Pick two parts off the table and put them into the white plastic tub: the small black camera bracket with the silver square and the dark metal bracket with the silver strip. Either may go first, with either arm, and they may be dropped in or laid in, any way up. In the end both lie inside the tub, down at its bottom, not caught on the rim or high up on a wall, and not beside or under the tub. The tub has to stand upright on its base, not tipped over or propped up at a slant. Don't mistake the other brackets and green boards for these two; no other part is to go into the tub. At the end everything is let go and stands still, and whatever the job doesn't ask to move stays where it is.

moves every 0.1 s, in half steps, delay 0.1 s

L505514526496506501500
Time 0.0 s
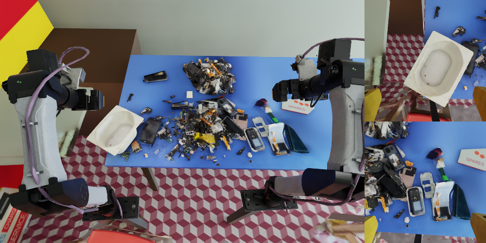C558 R595636363497587550600498508094 L420636353499588548600499503094

L509528551490512500500
L508526549490510500500
L510530555491512502500
L516526556494514505500
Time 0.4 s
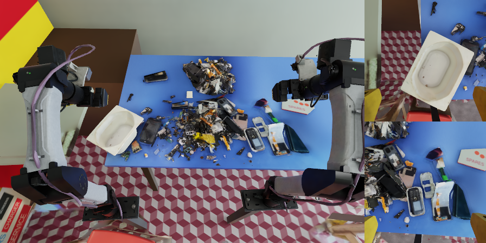C558 R595636363497587550600498508094 L421642359502591542600498499094

L520528565494516505500
L522538571491516505500
L523546568489516506500
L523544563489516506500
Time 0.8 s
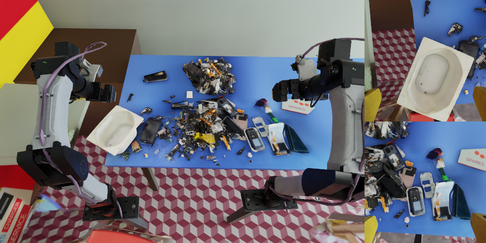C558 R595636363497587550600498508094 L425648369505593536600498491094

L526546560489518506461
L528548559491516505461
L530550555491516505479
L532556551489516506500
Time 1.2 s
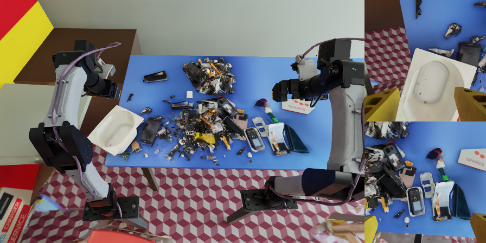C558 R595636363497587550600498508094 L430658379507596529598499482056

L533556550489516506500
L534556547489516506500
L536560543489516506500
L538564539489516506500
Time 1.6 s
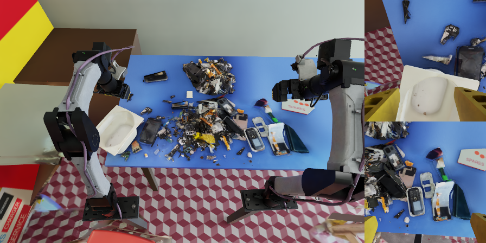C558 R595636363497587550600498508094 L436668386507597522597499474055

L538564536489516506500
L538566533489518506500
L539568531489518506500
L538568526489516506500
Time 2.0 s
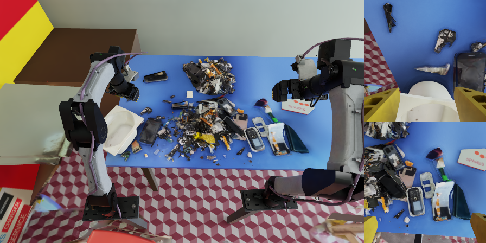C558 R595636363497587550600498508094 L443679392507599515594499466055

L540570522489516506500
L537566519489516506500
L532560516489514506500
L525550513491512505500
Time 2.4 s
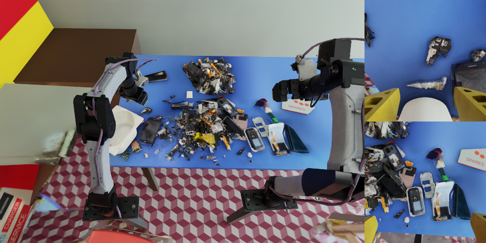C558 R595636363497587550600498508094 L449690395506599509591499458055

L515530506494508505500
L511524501495506504500
L511522501495506504500
L511526501494508505500
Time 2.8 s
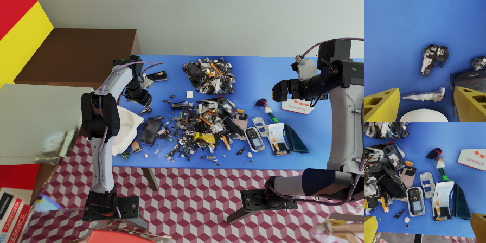C558 R595636363497587550600498508094 L452695397505600507589499455055

L512530499492508503500
L510528497492508503500
L508524497492506503500
L509524498492506503500
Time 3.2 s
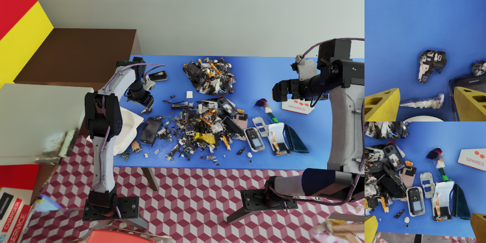C558 R595636363497587550600498508094 L454699398504600506588499452055

L510524497492506503500
L506520495492506503500
L502514493494504502500
L501508494495502504500
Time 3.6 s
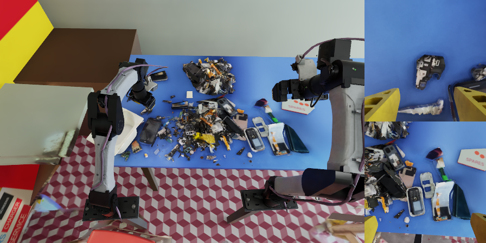C558 R595636363497587550600498508094 L456701398504600505587499450055

L499508496
L499508493494502502500
L499508493494502502500
L501506494
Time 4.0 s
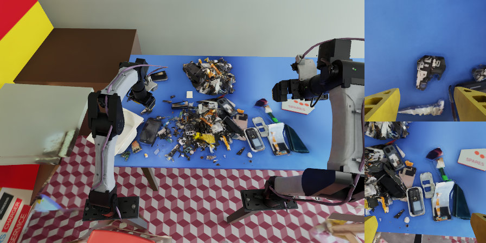C558 R595636363497587550600498508094 L456701399503600505587500450055

L501506494
L499502493
L499502493
L498500494
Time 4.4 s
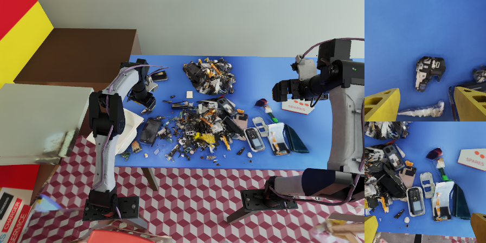C558 R595636363497587550600498508094 L456702398503600504586499450055

hold
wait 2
L504518499
L509532498
L510536500
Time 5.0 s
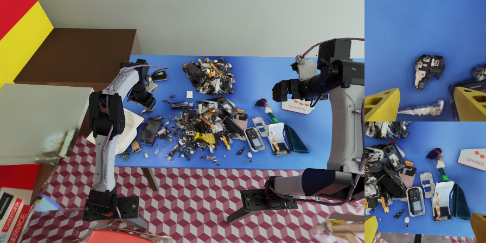C558 R595636363497587550600498508094 L456703398503600503586499449055

L508540501
L505536506
L501536504
L501534504
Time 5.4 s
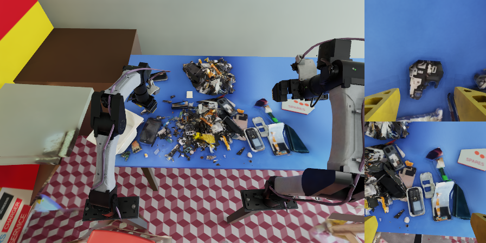C558 R595636363497587550600498508094 L457707397503600502586499448055

L500532503
L500526503
L501526502
L501528502
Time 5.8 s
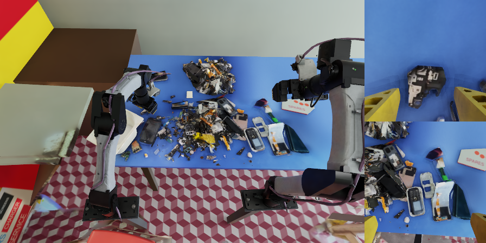C558 R595636363497587550600498508094 L457710398503600503586499448055

L500526500
L500522500
L500516500
L501514502
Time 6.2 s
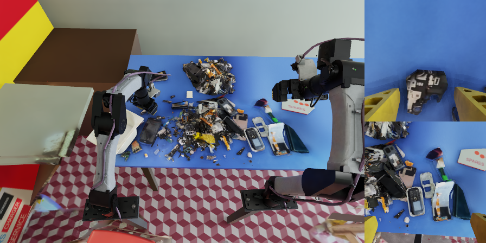C558 R595636363497587550600498508094 L457712398503600503586499448055

L500512500
L500512500
L500512497
L500508497
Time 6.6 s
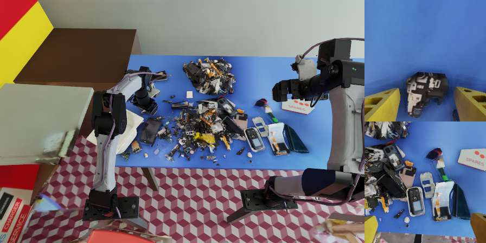C558 R595636363497587550600498508094 L457712398503600503586499448055

L499506498
L499504496
L499504496
L499504496499498498460
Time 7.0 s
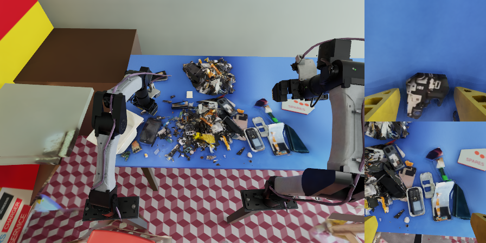C558 R595636363497587550600498508094 L457713398502600503586500449055

L499504496499498498460
L499506496497498500463
L499506496497498500463
L499504496497498500463
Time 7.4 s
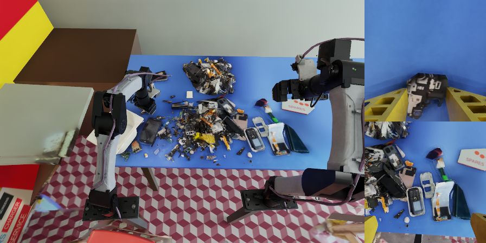C558 R595636363497587550600498508094 L457713398502600504586500449037

L499494496
L500482497
L500456500
L499430498
L500398500
L499380498
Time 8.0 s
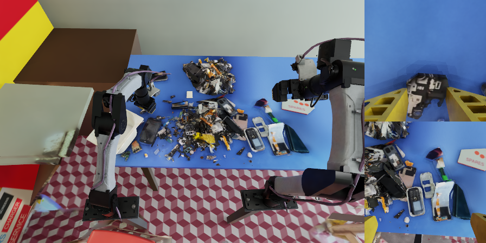C558 R595636363497587550600498508094 L457709398502600503586499450037

L498402494
L496432488
L497462482
L499466488
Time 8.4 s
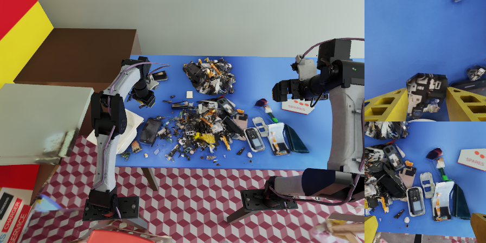C558 R595636363497587550600498508094 L457699399502600502586499450037

L499466496
L499466498
L501466502506500498490
L502468506509500498490
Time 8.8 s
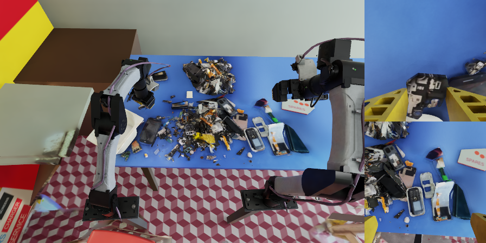C558 R595636363497587550600498508094 L457699397501600499586498450037

L503470508509500498490
L503474508509500498490
L502486506
hold
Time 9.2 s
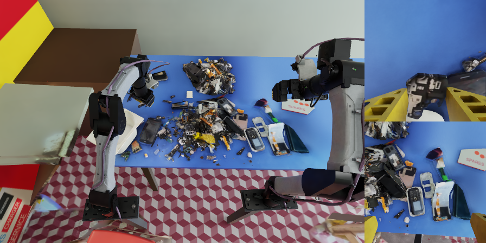C558 R595636363497587550600498508094 L457695397502600503586500450037

L500506503
L501508502
L501508502
L501506502
L500508500
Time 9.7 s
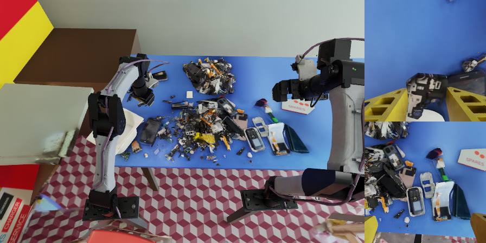C558 R595636363497587550600498508094 L457694398502600504587500450037

L499508498
L499506498
L499506496
L499506496
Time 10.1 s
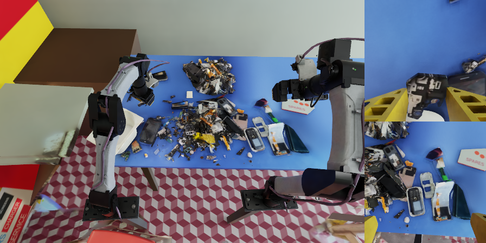C558 R595636363497587550600498508094 L457694398502600505587500450037

L499506496
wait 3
L492472493
L483440488502496499490
L459412461500492500490
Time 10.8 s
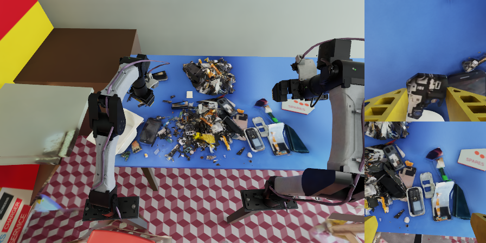C558 R595636363497587550600498508094 L457695397502600503587500450037

L438390439503486500490
L427402422501484502490
L431430414498484501490
L440462420494486502490
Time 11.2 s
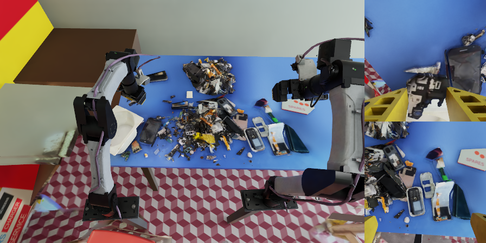C558 R595636363497587550600498508094 L448681389502600505590500456037

L460488445492490503490
L462504448494490502490
L464512444497490502490
L462512438497490502490
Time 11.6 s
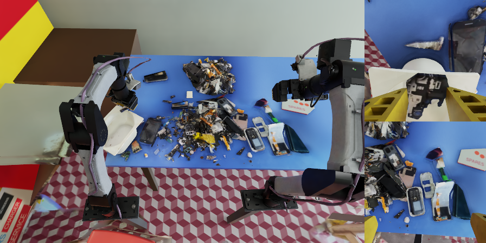C558 R595636363497587550600498508094 L442680378502600500592498461037

L466502456502490503490
L477494483507494502490
L483506491507496502490
L485514494504496502490
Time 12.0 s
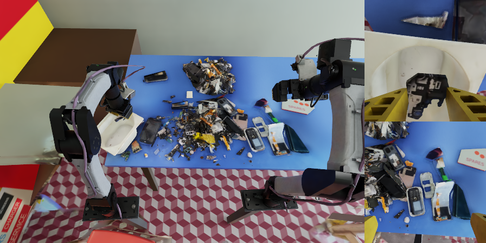C558 R595636363497587550600498508094 L438682369502600498594498465037

L488518491
L486514495
L488508497505498504490
L488504497505498504490
